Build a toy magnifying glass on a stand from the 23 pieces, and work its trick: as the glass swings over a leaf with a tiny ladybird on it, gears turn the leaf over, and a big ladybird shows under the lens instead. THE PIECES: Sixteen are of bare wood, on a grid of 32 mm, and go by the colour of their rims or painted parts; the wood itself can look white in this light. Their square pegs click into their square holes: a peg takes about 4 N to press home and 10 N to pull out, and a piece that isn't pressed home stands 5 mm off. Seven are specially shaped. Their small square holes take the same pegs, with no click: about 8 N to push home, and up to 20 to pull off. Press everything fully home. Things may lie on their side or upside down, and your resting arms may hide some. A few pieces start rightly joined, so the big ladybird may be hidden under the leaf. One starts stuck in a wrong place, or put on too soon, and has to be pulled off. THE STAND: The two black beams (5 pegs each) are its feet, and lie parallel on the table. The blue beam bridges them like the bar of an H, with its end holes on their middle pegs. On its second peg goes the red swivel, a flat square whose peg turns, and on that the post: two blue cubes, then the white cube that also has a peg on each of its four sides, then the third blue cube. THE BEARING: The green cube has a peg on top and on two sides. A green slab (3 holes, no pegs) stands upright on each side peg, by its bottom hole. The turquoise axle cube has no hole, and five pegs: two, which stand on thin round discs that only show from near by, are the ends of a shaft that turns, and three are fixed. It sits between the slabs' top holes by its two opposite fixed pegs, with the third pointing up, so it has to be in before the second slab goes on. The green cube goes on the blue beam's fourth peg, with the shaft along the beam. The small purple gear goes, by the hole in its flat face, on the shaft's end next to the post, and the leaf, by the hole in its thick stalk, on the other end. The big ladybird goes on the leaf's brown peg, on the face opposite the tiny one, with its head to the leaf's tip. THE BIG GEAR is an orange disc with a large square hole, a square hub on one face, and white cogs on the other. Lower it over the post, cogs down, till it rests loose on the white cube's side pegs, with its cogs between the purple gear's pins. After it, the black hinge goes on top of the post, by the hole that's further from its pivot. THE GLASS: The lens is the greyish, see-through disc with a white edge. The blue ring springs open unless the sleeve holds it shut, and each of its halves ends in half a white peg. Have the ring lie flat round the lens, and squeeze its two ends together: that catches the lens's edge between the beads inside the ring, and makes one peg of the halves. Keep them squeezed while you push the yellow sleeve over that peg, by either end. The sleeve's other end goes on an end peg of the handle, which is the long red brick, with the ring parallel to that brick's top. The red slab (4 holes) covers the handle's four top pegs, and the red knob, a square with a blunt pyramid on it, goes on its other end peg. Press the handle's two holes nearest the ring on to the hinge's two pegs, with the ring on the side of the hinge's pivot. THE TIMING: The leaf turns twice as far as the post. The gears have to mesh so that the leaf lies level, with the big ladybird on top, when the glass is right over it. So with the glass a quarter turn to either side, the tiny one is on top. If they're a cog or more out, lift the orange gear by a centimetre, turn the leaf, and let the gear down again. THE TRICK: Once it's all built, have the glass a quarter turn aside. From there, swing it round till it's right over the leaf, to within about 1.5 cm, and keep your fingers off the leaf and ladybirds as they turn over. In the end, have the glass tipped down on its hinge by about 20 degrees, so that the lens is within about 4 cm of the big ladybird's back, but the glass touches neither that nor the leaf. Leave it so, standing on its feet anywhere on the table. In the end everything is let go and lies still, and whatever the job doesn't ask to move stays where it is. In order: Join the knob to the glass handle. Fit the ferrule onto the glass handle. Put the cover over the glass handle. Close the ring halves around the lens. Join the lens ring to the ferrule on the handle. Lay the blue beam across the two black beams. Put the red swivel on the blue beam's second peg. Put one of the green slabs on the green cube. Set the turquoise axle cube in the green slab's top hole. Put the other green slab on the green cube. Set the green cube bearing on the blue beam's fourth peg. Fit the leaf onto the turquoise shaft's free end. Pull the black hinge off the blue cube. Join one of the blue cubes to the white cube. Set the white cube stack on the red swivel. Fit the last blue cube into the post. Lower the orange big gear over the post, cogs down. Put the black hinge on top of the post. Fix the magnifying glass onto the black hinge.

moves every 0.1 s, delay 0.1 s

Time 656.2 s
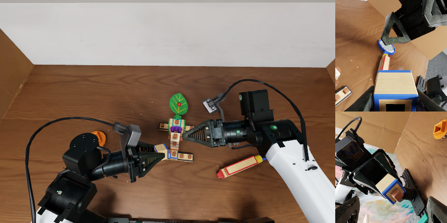C561 R510617293402518498517594530063 L496622285594520529535446424032

R496497484463503506500 L504491505518507498490
R497500484464502504500 L503494504515506499490
R497503485464502503500 L502497503511504499490
R497504487467502503500 L501497502509504500490
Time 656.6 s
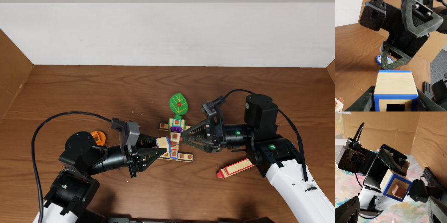C561 R509613291400509498508599509063 L497616287596508526527463411032

R498505488468502503500 L500502501504502501490
R498506489467502503500 L500504501
R497511492469502502500 L500503500
R497514495471502501500 L500503501
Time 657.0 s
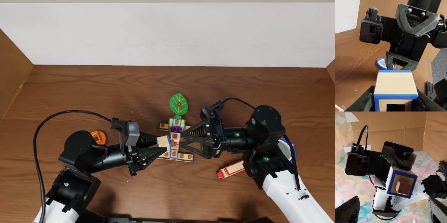C561 R508612289400502498502599490063 L498615287597506524525468409032

R498513498478502500500 L499503501
R499511500485503499500 L499503501
R499510501490503499500 L500503501
R499509501494503499500 L499503501
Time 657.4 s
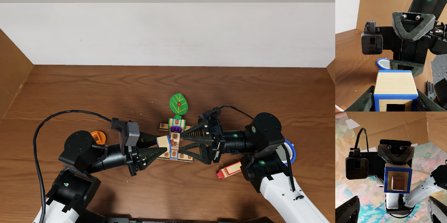C561 R507613287400500497501596473063 L498615287597506524525469408031

R499509500496502499500 L499503501
R499508500497502499500 L499503501
R499507500 L499503501
R499506500 L499503501
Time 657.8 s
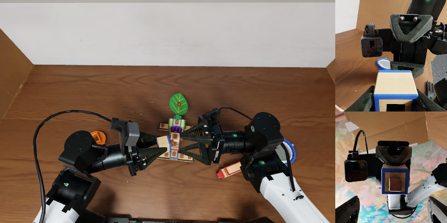C561 R507614288400501498502595469063 L498615287597506524525469408031

R500506500 L500503501
R500506501 L500503501
R500506500 L500502500
R500506500
